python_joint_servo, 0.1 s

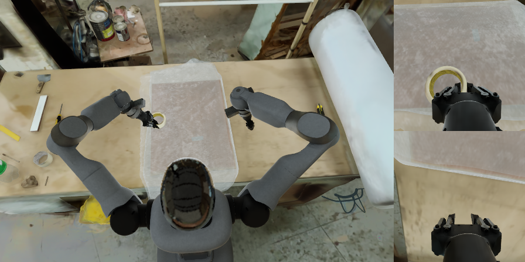R joints -109 -53 65 101 24 -31 -74, 461 -342 152, 6 -34 -94, 98 17 0, 40. L joints 125 52 -58 -80 -72 1 55, 533 169 83, 0 -50 -86, -100 0 0, 15. Camera -144 -11 1209, 49 -3 -87, -6 -100 0
right.servo_j([-1.905, -0.922, 1.126, 1.767, 0.415, -0.547, -1.286])
right.gripper.move(0.040)
left.servo_j([2.182, 0.915, -1.012, -1.392, -1.259, 0.018, 0.962])
left.gripper.move(0.015)

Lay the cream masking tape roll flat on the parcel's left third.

left.servo_j([2.218, 0.919, -1.009, -1.386, -1.253, 0.005, 0.934])
left.gripper.move(0.000)
